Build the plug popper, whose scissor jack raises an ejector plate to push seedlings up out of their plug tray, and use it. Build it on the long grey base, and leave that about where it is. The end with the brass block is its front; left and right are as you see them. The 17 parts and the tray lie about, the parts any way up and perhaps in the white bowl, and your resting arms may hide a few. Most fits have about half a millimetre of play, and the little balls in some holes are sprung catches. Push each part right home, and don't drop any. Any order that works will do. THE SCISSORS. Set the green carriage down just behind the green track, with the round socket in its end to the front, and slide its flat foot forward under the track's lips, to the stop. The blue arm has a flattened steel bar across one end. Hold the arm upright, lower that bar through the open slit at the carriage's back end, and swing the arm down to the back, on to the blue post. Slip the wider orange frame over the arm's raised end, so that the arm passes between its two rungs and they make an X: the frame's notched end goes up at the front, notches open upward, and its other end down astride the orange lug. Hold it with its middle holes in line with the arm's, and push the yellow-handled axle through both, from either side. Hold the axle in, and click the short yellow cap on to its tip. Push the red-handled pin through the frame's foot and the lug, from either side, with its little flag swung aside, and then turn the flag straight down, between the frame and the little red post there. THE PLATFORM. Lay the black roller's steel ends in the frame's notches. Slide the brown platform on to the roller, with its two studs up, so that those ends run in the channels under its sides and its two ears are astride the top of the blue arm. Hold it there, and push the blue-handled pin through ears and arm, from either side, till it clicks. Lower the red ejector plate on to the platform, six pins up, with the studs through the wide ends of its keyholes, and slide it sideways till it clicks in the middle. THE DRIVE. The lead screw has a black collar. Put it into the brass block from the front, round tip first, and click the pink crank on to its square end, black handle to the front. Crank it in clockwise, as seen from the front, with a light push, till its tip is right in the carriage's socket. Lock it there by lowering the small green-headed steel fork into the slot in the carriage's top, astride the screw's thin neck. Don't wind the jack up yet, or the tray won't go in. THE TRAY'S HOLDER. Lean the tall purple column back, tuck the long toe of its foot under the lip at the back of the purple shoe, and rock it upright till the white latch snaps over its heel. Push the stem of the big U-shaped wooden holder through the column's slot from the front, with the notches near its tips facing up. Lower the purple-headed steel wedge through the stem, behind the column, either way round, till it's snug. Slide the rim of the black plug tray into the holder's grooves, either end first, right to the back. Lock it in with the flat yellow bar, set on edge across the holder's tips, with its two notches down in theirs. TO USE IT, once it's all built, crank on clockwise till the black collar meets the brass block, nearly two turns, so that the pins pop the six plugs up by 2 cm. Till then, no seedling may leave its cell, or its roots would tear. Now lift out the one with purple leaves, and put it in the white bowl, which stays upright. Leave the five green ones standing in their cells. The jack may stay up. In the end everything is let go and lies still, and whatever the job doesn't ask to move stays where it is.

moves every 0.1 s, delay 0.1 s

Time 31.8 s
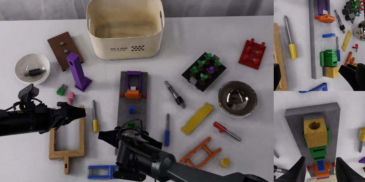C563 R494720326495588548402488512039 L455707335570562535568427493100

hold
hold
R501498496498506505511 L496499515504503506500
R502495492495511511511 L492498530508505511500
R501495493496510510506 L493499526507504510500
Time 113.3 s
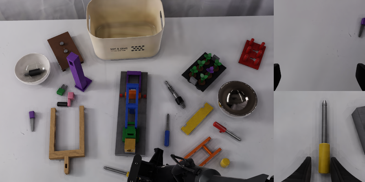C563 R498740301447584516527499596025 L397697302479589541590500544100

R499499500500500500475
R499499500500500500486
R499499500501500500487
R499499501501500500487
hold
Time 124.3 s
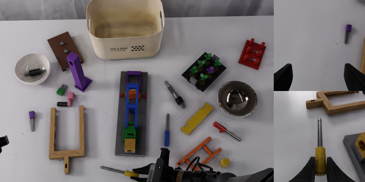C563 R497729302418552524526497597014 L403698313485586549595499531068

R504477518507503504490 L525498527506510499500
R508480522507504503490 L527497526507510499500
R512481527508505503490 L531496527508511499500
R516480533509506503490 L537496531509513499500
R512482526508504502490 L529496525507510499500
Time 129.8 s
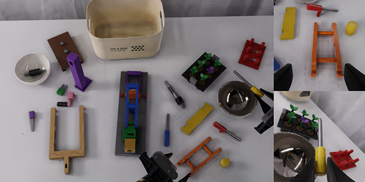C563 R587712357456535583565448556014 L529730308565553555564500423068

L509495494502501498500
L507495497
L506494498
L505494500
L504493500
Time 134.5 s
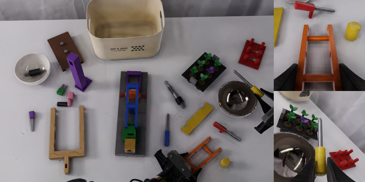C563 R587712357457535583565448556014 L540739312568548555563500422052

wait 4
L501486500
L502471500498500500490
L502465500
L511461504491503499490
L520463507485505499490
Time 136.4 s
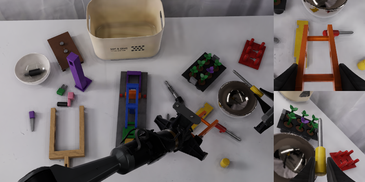C563 R586712357455534583565449556014 L537717330553573543572488432052

R460501503499489500490 L469483529500487510490
R459501502500489500490 L468483529500486510490
R462501501500490500490 L469484526500486509490
R461501499500489500490 L467484526501485508490
R459501498499489500490 L465485525502485509490
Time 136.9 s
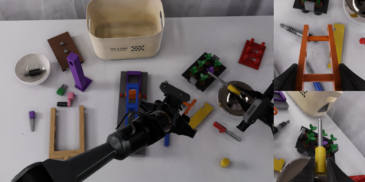C563 R569712358443534575555448566014 L525712341534579551584498447052

R462501497499490501490 L467486523502486508490
R460501495499489500490 L466484523502485508490
R459501494500488500490 L464484523502483508490
R463500494500490500490 L467485520502484507490
R464500492500490500490 L467486518502485507490
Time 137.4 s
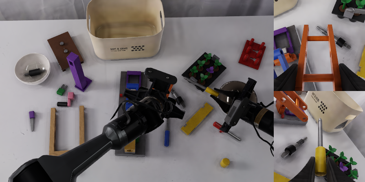C563 R553712356432534565544448573014 L512707350515580558593508465052

R467500492499490500490 L469486516503486506490
R470500492499491500490 L471487514503487506490
R475500493500493500490 L475488512502488505490
R483500495500495500490 L483491507501492503490
R492500497 L487499504501495503490
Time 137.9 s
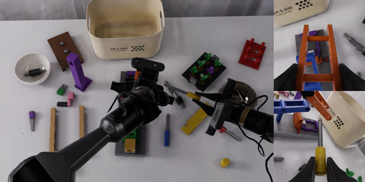C563 R540712353424534556534449578014 L502703356500579562597515481052

R498500499 L490504502501496502490
L491507502500496502490
L491509502500497502490
L492509502500497502490
L493509501500498502490
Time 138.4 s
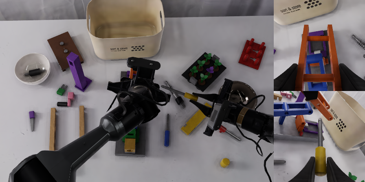C563 R539712352424534555534449579014 L499704358496578562598516486052

L494508501501498502490
L494506501
L495503501
L497501500
L497500500
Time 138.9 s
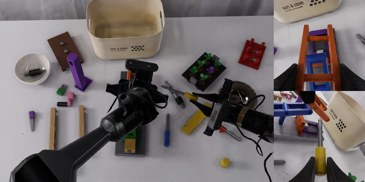C563 R539712353424534555533448579014 L498707358494577563598517488052

L497500499
L497500499
L497500499
L497500499
L497500499
L498499499
L498499500
L498499500
L498499500
L498499500
L495497501
L492495503501499501490
L495497502
L498500499
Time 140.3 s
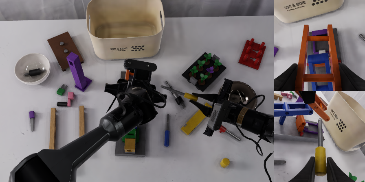C563 R539712352424534555533448579014 L496707359493577563598518489052

L501502496
L503504495
L503502496
L504499497
L504499497
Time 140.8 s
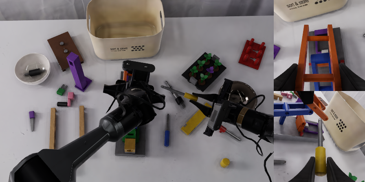C563 R539712352424534555533448579014 L495709359491577563598519491052

L503498497
L503498497
L503498497
L503498497
L503499497
L503498498
L502498499
L501498499
L501498499
L501498500
L501497499
L501497499
L501498499
L501498499
L501497500
L501497499
L501498499
L501497500
L501498499
L501497499
L501497499
L501498499
L501497500
L501497500
L501497499
L501497499
L501497499
L501498499
L501498499
L501498500
L501498500
L499492502
L498486504
L499489503
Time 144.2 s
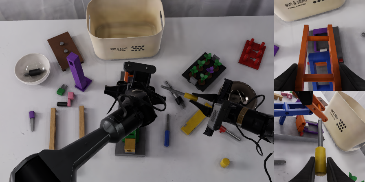C563 R539712352424534555533448579014 L496709358492577563598519490052

L501494499
L500500498
L501504497
L500505497
L500504497
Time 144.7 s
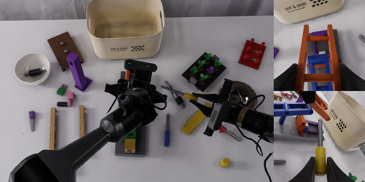C563 R539712352424534555533448579014 L497707358493577564598518489052

L499503498
L499502499
L499502499
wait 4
L499505499
L497509499
L498507500
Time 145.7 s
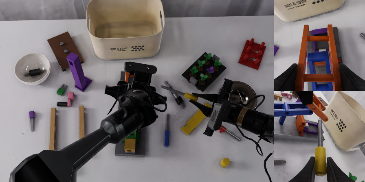C563 R539712352424534555533448579014 L496709358492577563598519490052

L498504501500500497490
L498502501500499496490
L498501501500498492490
L497501501500496490490
L497502501499495488490
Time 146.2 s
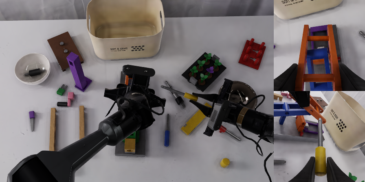C563 R539712352424534555533448579014 L496711357495577564598515490052

L497503501498494488490
L497506501498495490490
L498510500498496493490
L499512499498497495490
L498512498498498498490
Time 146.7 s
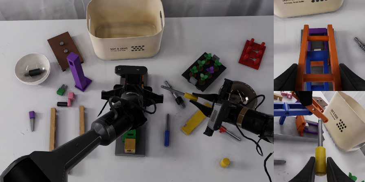C563 R539712352424534555533448579014 L496711358502576565600502495052

L498511498
L497511498497499500490
L497511497497499500490
L497511497497499500490
L497511497497499500490
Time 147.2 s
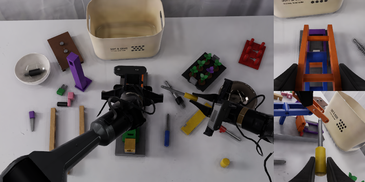C563 R539712352424534555533448579014 L496711358503576565600500495052

L497511497497499501490
L497511497497499501490
L497511497497499501490
L497511497497498501490
L497511497497498501490
L496511498497498501490
L496511498497498501490
L496505498497499501490
L496499498497499501490
L496500498497499501490
L497501498497498501490
L497501498
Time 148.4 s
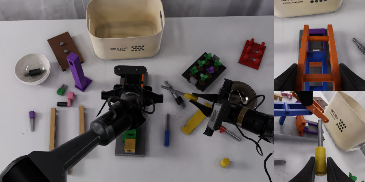C563 R539712352424534555533448579014 L496711358503576565600500495052

L497501499
L497502499
L497501500
L497502500
L497502499
L497502499
L497502500
L497502499
L497502499
L497502500
L497500500499500504490
L498497500499502508490
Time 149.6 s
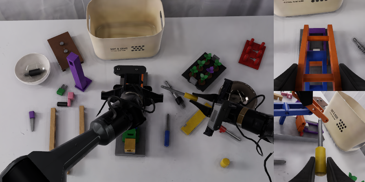C563 R539712352424534555533448579014 L496710358503577564600500495052

L499495500500503511490
L501494500500504512490
L502494500501504512490
L502493501501505513490
L500496501501503509490
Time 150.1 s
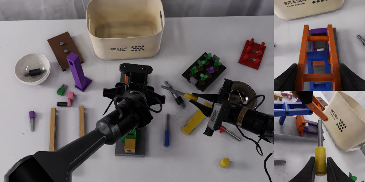C563 R539712352424534555533448579014 L496709357495577564599513492052

L499497501500502506490
L498499501500501503490
hold
hold
hold
